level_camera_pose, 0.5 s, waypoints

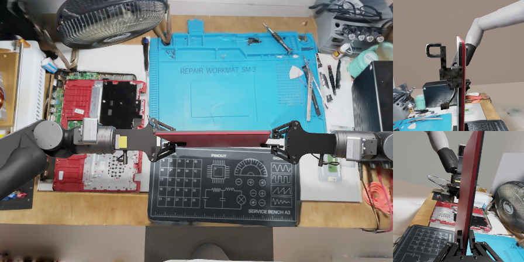R 143 782 146, -100 3 5, 4 -20 98, 9. L -31 782 148, 100 2 0, -1 7 -100, 8. Camera 987, 0 98 21, 100 0 0
R536696287400503505504480598009 L492695287600502500499507400008

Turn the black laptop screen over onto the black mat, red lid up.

R536694285400500502501572569000 L493694286600500498498428430000
